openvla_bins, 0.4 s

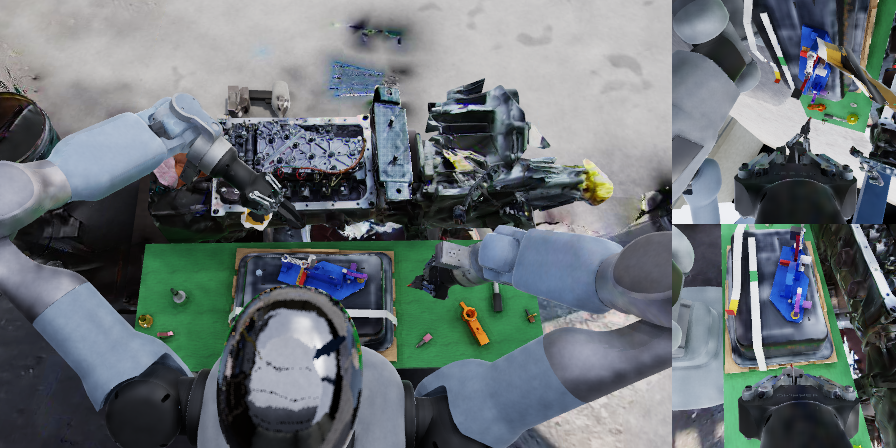R 168 134 1122, -41 28 87, 12 -93 35, 2. L -75 -3 1009, 76 62 19, 31 -61 73, 14. Camera 1726, 1 -38 -92

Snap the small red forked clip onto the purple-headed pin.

104 109 99 152 87 97 0 131 131 129 128 128 128 35
